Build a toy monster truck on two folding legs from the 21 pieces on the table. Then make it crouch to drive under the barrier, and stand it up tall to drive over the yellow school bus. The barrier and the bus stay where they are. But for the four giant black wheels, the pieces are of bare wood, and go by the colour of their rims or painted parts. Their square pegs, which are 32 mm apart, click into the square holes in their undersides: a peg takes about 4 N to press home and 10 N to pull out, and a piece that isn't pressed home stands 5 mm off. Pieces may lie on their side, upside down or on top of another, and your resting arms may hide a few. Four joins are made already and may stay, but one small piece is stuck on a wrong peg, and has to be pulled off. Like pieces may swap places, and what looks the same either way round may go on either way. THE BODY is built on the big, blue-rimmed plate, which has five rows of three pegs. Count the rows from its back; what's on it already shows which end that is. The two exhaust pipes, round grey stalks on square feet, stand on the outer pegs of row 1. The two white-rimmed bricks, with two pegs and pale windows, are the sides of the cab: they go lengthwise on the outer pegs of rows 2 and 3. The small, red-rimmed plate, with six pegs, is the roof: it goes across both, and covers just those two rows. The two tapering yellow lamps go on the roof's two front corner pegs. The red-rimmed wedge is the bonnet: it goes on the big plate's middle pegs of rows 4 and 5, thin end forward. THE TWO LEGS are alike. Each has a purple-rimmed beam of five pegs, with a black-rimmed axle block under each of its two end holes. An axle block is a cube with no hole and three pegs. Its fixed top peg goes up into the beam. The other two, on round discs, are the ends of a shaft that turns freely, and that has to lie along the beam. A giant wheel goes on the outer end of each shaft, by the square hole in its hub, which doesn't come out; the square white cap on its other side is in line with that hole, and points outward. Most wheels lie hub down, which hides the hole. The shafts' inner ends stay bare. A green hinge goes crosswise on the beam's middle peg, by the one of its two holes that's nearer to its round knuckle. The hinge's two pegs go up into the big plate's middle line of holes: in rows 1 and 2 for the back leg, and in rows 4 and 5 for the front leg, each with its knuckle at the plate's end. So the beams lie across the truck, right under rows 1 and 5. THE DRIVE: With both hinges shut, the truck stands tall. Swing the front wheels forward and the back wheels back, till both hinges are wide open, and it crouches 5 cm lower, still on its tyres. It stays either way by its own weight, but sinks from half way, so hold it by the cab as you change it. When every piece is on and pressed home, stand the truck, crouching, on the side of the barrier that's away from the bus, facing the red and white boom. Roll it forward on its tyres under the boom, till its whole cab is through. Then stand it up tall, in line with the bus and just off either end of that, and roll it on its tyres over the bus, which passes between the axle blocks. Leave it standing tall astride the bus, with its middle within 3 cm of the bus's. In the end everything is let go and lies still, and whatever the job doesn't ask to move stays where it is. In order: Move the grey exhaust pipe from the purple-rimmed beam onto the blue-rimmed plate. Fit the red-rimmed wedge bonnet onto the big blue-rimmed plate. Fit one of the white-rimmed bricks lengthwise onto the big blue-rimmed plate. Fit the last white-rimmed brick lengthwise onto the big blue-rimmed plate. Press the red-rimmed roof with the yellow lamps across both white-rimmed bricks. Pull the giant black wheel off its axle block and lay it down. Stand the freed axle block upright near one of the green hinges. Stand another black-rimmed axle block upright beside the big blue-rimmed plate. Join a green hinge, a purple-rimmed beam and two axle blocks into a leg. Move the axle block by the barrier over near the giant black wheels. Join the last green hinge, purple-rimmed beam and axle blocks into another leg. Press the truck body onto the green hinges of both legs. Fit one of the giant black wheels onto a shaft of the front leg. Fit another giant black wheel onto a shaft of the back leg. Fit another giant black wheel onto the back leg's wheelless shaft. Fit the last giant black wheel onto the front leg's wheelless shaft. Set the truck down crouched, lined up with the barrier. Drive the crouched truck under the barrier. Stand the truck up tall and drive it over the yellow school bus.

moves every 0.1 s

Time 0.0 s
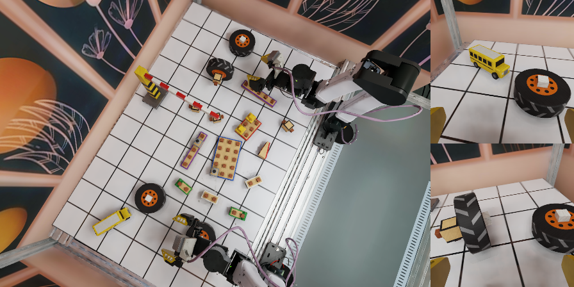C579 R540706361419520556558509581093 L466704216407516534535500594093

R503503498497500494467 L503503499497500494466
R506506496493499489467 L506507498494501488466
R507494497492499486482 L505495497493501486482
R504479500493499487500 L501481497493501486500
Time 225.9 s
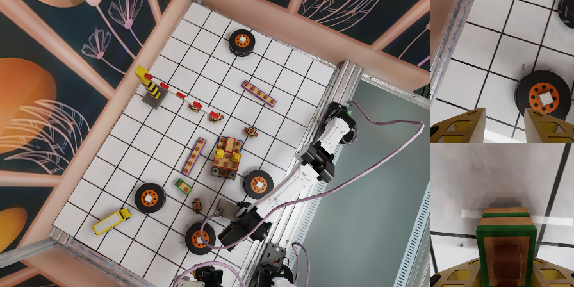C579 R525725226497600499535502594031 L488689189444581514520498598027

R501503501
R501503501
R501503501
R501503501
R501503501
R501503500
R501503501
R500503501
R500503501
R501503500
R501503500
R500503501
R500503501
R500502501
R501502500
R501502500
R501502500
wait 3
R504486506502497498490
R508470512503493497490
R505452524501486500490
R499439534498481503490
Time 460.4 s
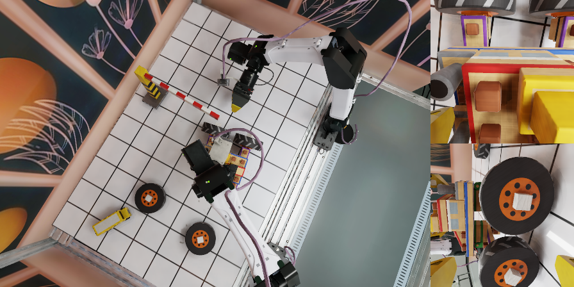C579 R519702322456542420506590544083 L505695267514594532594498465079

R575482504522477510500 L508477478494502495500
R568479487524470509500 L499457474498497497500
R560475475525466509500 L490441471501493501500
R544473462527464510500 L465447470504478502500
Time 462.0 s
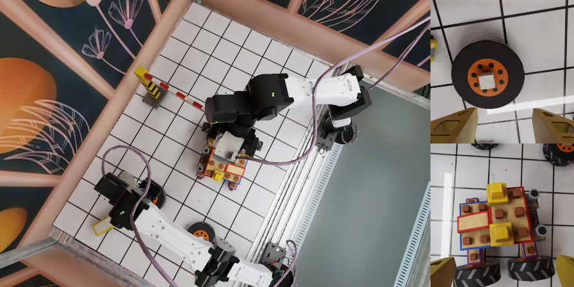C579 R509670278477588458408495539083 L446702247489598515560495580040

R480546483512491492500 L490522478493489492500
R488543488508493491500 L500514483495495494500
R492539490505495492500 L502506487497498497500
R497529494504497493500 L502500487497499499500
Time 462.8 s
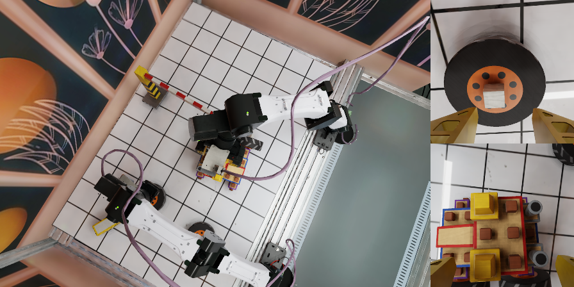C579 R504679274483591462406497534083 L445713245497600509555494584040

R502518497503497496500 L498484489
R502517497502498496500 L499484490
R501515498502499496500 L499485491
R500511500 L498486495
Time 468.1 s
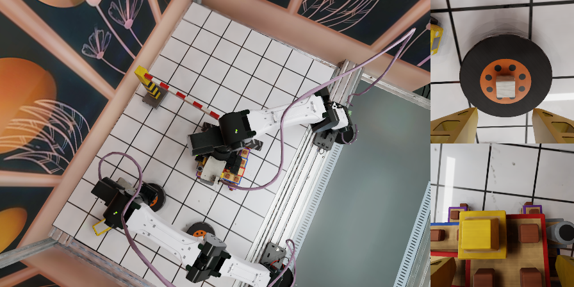C579 R503692268488592463406501533083 L445709243494600508554496584040

L499497500
L499497501
R501501501500500500467 L499497501
R501501501500500500467 L499497501
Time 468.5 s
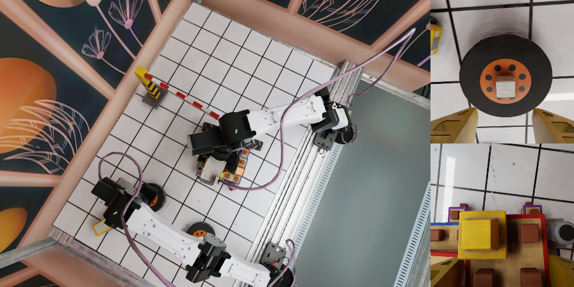C579 R503692268488592463406500533066 L445709243494600508554496584040

R501501501500500500482 L499497500
R501501500500500500488 L499497501
R501501500500500499488 L499497500
R500501500500500499488 L499497500
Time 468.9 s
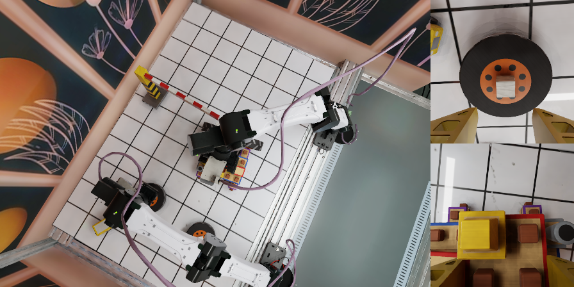C579 R503692268487592463406500533063 L445709243494599508554496584040

L499497500
L499497501
L499497501
L499497501
L499497501
L499498500
L499498500
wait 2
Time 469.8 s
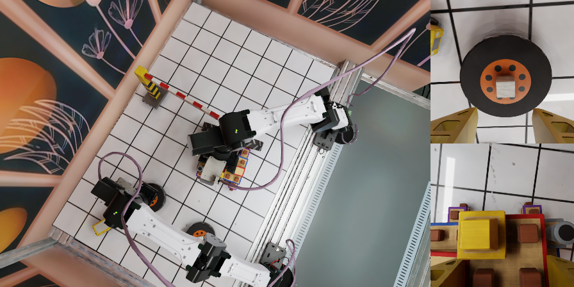C579 R503692268488592463406501533063 L445709243494599508554496584040

hold
hold
hold
L498504502501499501500
L495509504502498502500
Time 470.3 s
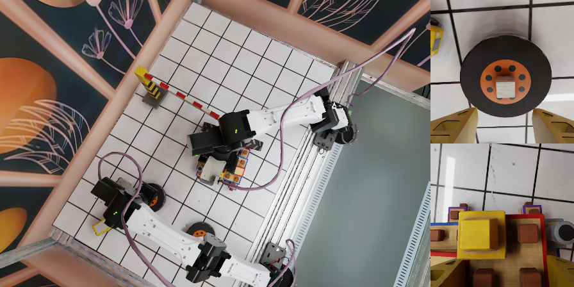C579 R503692268488592463406501533063 L444709243494599509554496584040

L497515503501498502500
L498519503501497501500
L499520502500497501500
L497518502500497501500
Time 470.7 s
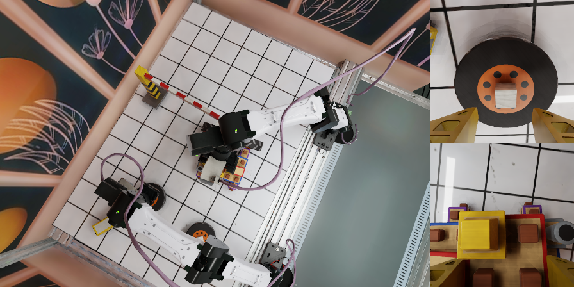C579 R503692268488592463406501533063 L444714243493599509553496585040

L498516502
L498515501
L499515500
L500514500
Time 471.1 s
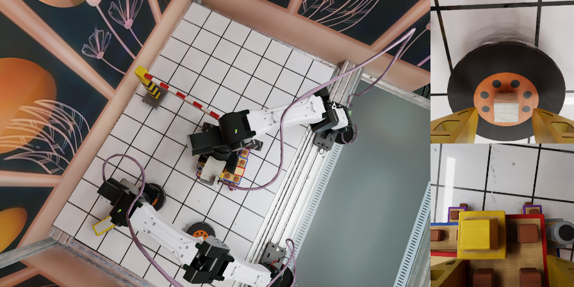C579 R503692268488592463406501533063 L444718243493599509552496585040

L500511500500499499500
L501510499
L502508499
L502508499
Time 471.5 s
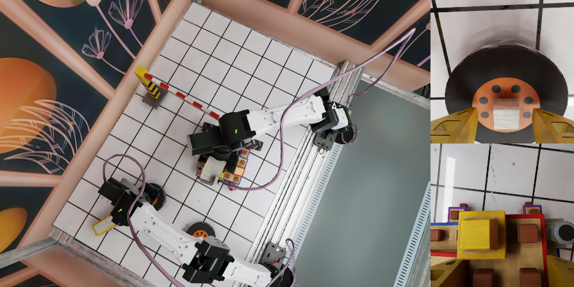C579 R503692268488592463406501533063 L444719243493599509552496585040

L503508498
L502506498
L502506499
L502505499
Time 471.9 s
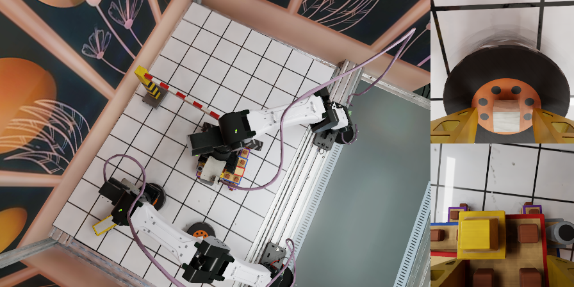C579 R503692268488592463406501533063 L444719243493599509552496585040

L502505499
L502504499
hold
hold
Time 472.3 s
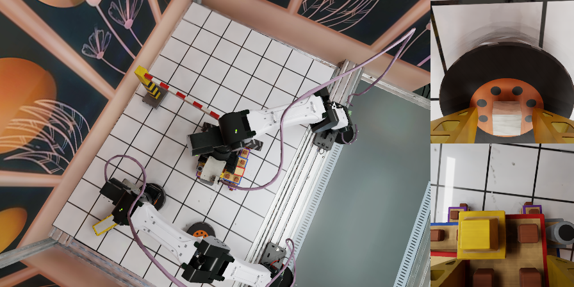C579 R503692268488592463406501533063 L444721243494599509551496586040

hold
L500499500499499500468
L500499500499500500468
L500499499499500500484
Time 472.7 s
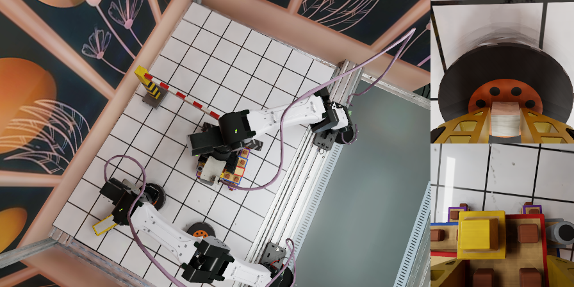C579 R503692268488592463406501533063 L444721243494599509551496586020

L499499500500500500489
L499499500500500500489
L499499500500500500489
hold
hold
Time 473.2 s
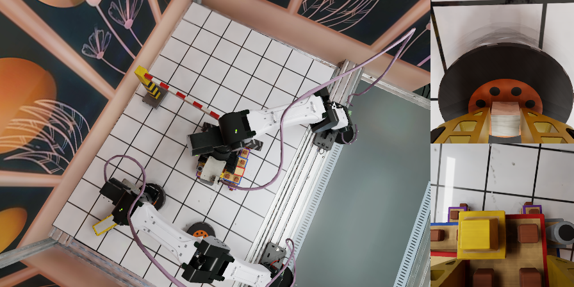C579 R503692268488592463406501533063 L444720243493599509551496586020

hold
hold
L501502499
L502503499
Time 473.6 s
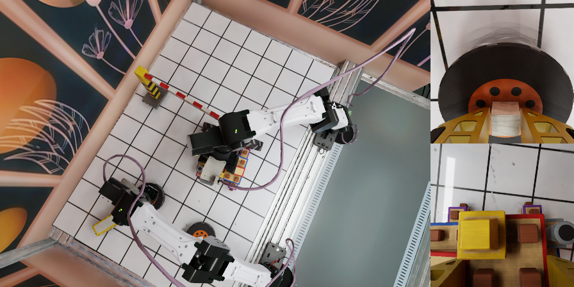C579 R503692268488592463406501533063 L444720243493599509551496586020

L502503499
L502503499
L501503499
L501503499
L501503500
L500503500
L500503500
L500503500
L500502500
L500502500
L500502500
L500503500
L500503500
L500503500
L500503500
L501503500
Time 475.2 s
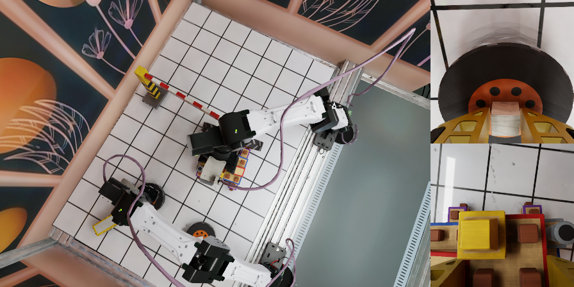C579 R503692268488592463406501533063 L444719243493599509551496586020

L501503500
L501502500
L500502499
R500494498496499503490 L510489498500504495490
R499489496493499506490 L519475498500507490490
R506484497490498507490 L528468509507521487490
R512480498487498509490 L536467519514534485490
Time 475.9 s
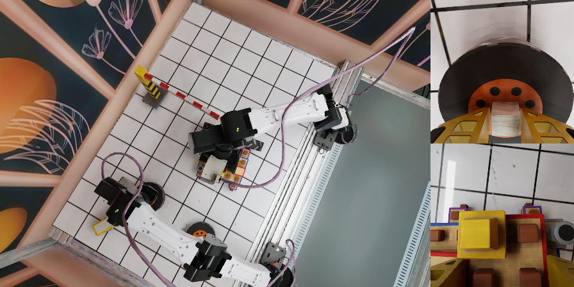C579 R504692269487590459406501533063 L446712244498599512558492581020

R519475500485498510490 L546478525520543483490
R523471503484498510490 L548487528523547483490
R525466509482499512490 L550491530527548484490
R527463512481500512490 L550489532530548486490
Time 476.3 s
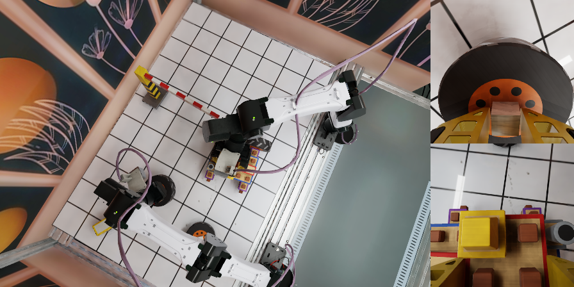C579 R513688271484584447405503532063 L456707248518595527583471548020

R528460516480502513490 L551488532534547488490
R529458518479503512490 L552486531536545489490
R527457522480506513490 L552481529539543491490
R524454525480509515490 L549469530544540495490
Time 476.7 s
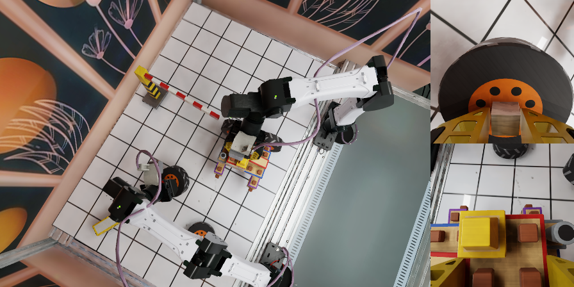C579 R522684278479574436407505536063 L466709252538584538589456507020

R519454528481513517490 L549462529547537497490
R515452530481516518490 L548454527551534499490
R510456528484518519490 L544445526554529503490
R506461526486518519490 L542440524556525504490
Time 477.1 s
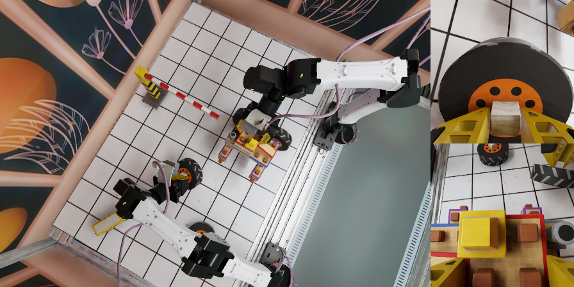C579 R530679292461564434417506555063 L478707257559562551580459457020

R503471520490516518490 L537441522553520505490
R500477516493514517490 L532443520551515506490
R500484508495509515490 L528449516544510504490
R501487503496505513490 L525451512539507504490
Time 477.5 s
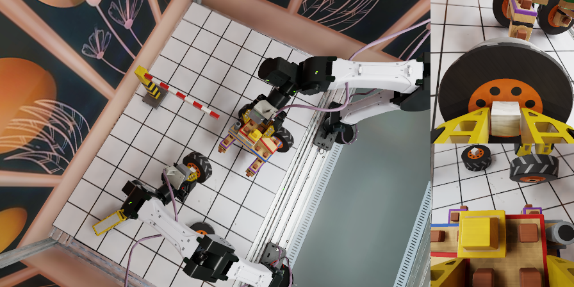C579 R534679297450560437424505565063 L485703260566545560573481434020

R499485501497503512490 L519457508530504503490
R498485500497502510490 L517461505523502501490
R497485499497501509490 L514465503516500499490
R498485499497501509490 L512467502512499498490
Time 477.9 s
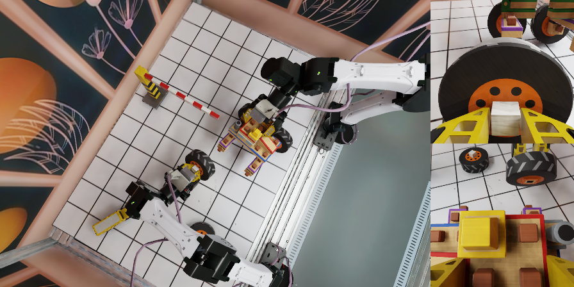C579 R534680298447558438426504567063 L487701261568536564570497428020

R498485499497501509490 L511468502510499498490
R498485499497501509490 L510468502509498497490
R498485499498500508490 L511468502508498497490
R496486498499499507490 L511469501507498497490
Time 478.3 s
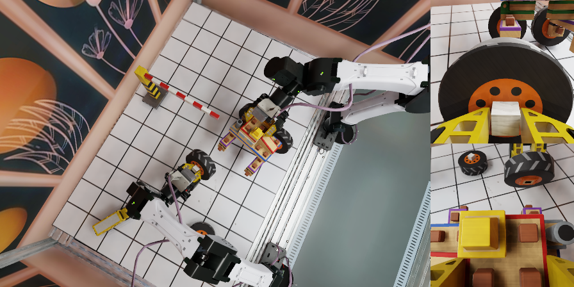C579 R535679298445556438427504568063 L488699261568534565570499428020

R495487498499499507490 L509471502507498497490
R495489498500499506490 L506478501505499497490
R496491499501499506490 L504489500502499496490
R497494500501499504490 L503498498499499495490
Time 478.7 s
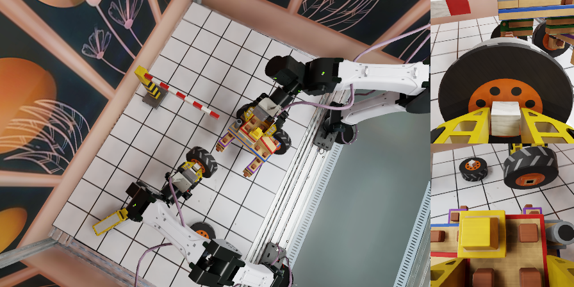C579 R534677298443553437426502568063 L489693262567530568570506429020

R498496500501499503490 L503500497497500495490
L503501497496500495490
L503501497496500496490
L504501497496500495490
L503501497496500495490
L503501497496500496490
L504501497496500496490
L504501497496500496490
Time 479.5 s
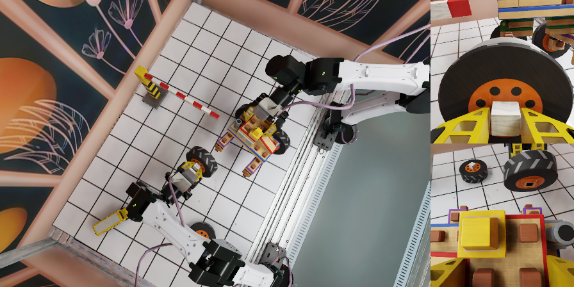C579 R534676298443552437426501567063 L489693263567529569570507429020

L504501497496500496490
L503501497496500496490
L503501497496500496490
L504501497496500496490
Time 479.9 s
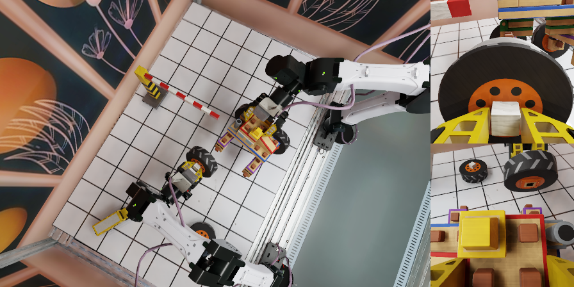C579 R534676298443552437426500567063 L489693263567529569570507429020

L504500497496500496490
L503500497497500496490
L503500497497500496490
R499503501 L504500497497500496490
R499506501 L504500497497500496490
R499507501 L504500497497500496490
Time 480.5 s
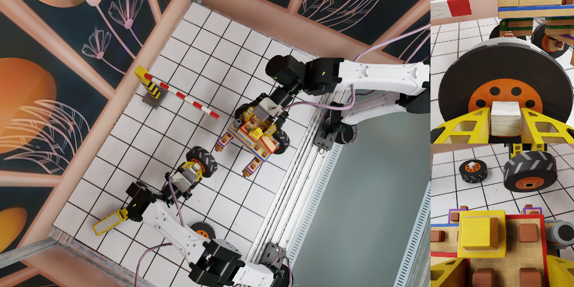C579 R533676298443552437426500567063 L489693262567529569570506429020

R500510500 L504500497497500496490
R501513500 L504500497497500496490
R502515500 L504500497497500496490
R502512500 L504500497497500496490
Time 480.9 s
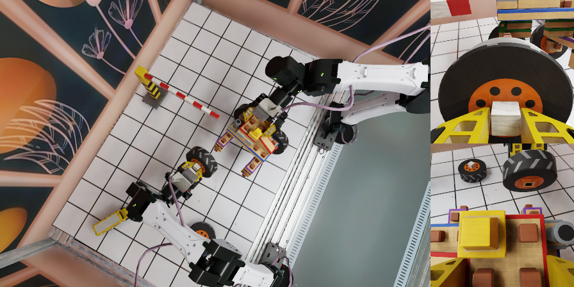C579 R533678298442552437426499567063 L489693262567530569570506429020

R501509500 L504499497498500496490
R500507500 L504499497498500496490
R501507500 L504499497498500496490
R501508500 L504499498498500496490
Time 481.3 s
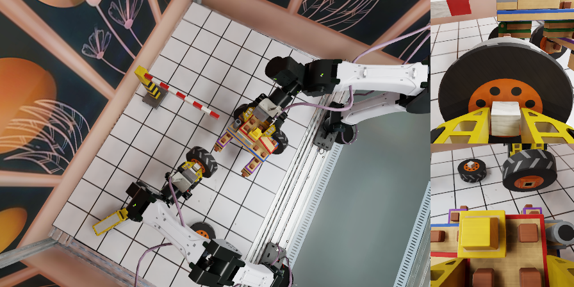C579 R533678298442551437426499567063 L489693262567530568570506429020

R501508500 L504499498498500496490
R501506500 L504499498498500496490
R501506500 L504499497498500496490
R500500500500500500490 L504499497498500496490
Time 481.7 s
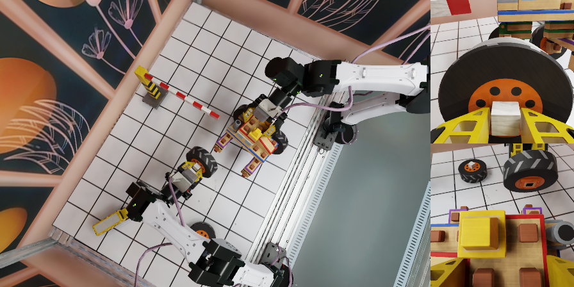C579 R533678297442551436425499567063 L489693262567530568570505429020

L504498497498500496490
L504498498498500496490
L504498498498500496490
R503509501501501496490 L504497498498500497490
R506517502501502492490 L504497497498500497490
R509525504502503488490 L504496497498500497490
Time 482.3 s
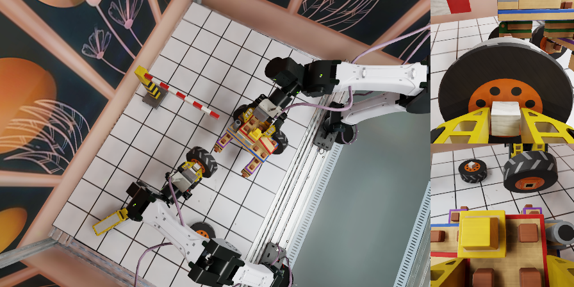C579 R533678297442551436425499567063 L489694262567529568570505429020

R513534506502504484490 L504497497498500497490
R512533506503504484490 L504497498498500497490
R512532505503504485490 L504497498498500497490
R512532506503504485490 L504497497498500497490
R512532506503504485490 L504497497498500497490
R512532506503504485490 L504497497498500497490
R512532505503504485490 L504497498498500497490
R512531505503504485490 L504497497498500497490
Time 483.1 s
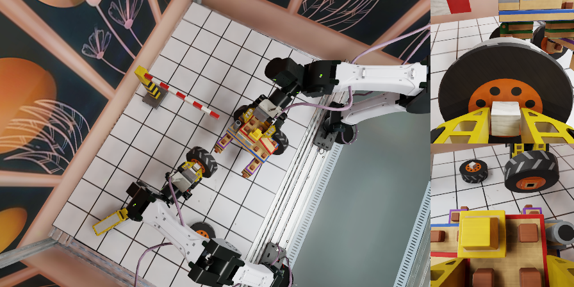C579 R533679297442550436425500566063 L489694262567529568570505429020

R512531506503504485490 L504497497498500497490
R511530506503504485490 L504497497498500497490
R511530506503504486490 L504496498498500497490
R511529505503504486490 L504496498498500497490
R511529506503504486490 L504496498498500497490
R512530505503504485490 L504496498498500497490
R512530506503504485490 L503496497498500497490
R512530505503504485490 L503496497498500497490
R511529506503504486490 L503496497498500497490
R511529506503504486490 L504496498498500497490
R511529506503504486490 L504496498498500497490
R511529505503504486490 L504497498498500497490
R511529505503504486490 L504497498498500497490
R512529505503504485490 L503497497498500497490
R512530506503504485490 L503497497498500497490
R511530506503504485490 L503497497498500497490
R511529506503504486490 L504497498498500497490
R511529506503504486490 L504497498497500497490
R511529506503504486490 L506499504499499496490
R511529505503504486490 L507501510500497495490
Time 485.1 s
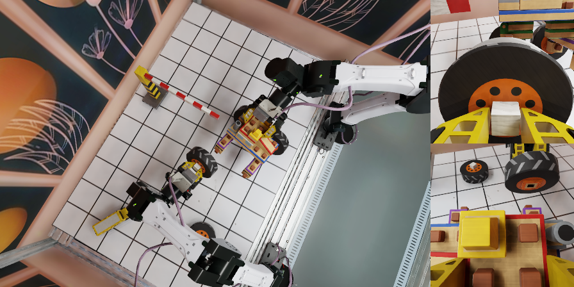C579 R533679297443550435425500566063 L490694262567529568571503429020

R511529505503504486490 L512504512500497494490
R511530505503504485490 L513504515502497497490
R512530506503504485490 L509503515505499503490
R512530506503504485490 L505503513507499507490
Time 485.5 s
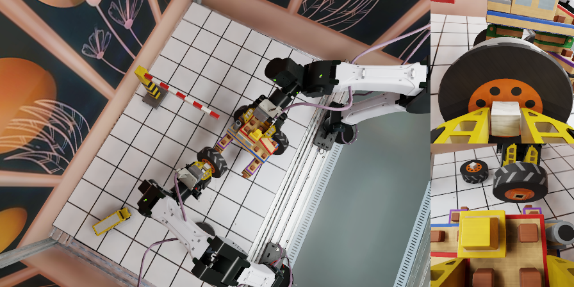C579 R533679297443550435425500566063 L498695263571525566570486430020

R511529506503504486490 L497503511508499509490
R511529506503504486490 L493503510509499510490
R511529506503504486490 L489501512510499511490
R511529505503504486490 L488501511510499511490
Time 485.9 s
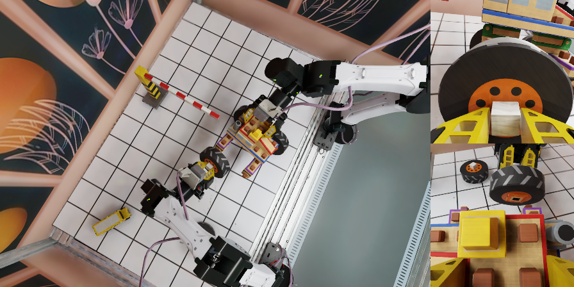C579 R533679297443550435425500566063 L499696263571525566570484430020

R511529505503504486490 L489501511510499511490
R512530505503504485490 L489501511510499511490
R512530506503504485490 L489501510510499511490
R512530506503504485490 L490501510509500511490
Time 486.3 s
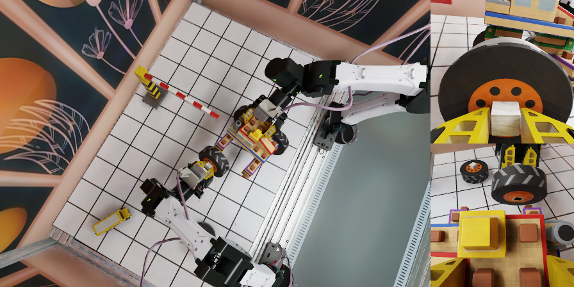C579 R533679297443550435425500566063 L499695264570525567571487431020

R511529506503504486490 L491502509508500510490
R511529506503504486490 L492503507506500508490
R511529506503504486490 L493503506505500507490
R511529505503504486490 L494502504504500505490
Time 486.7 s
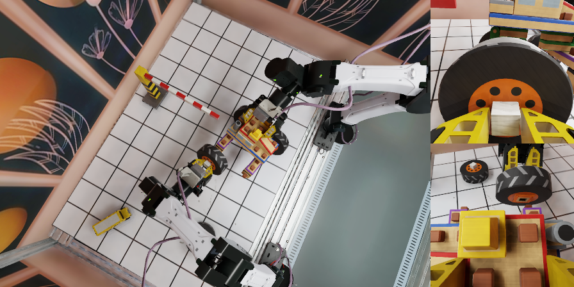C579 R533679297443550435425500566063 L497696265569526568571494430020

R511529505503504486490 L496501502503500504490
R511530506503504485490 L498501501
R512530506503504485490
R512530506503504485490
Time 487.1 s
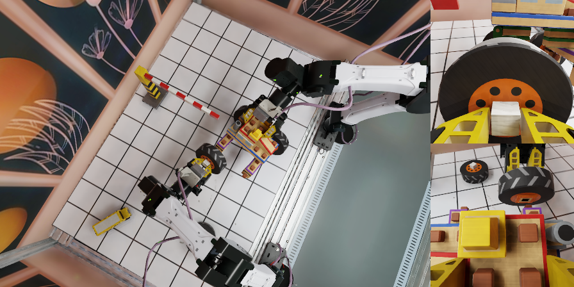C579 R533679297443550435425500566063 L497696266568526569572498430020

R511529505503504486490
R511529505503504486490
R511529506503504486490 L501502502501499501490
R511529506503504486490 L500504506503498502490
R511529506503504485490 L501503507503498502490
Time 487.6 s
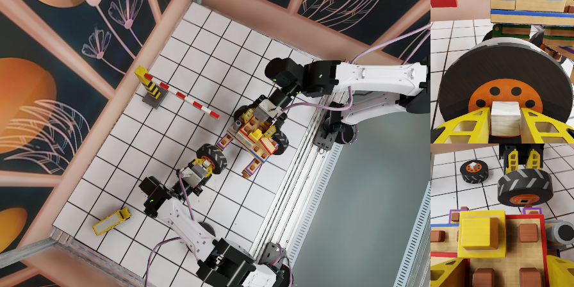C579 R533679297443550435425500566063 L497697266567526570572499431020

R512530505503504485490 L499501508503499502490
R511529505503504486490 L498500506
R511529506503504486490 L498500504
R511529506503504486490 L499500503
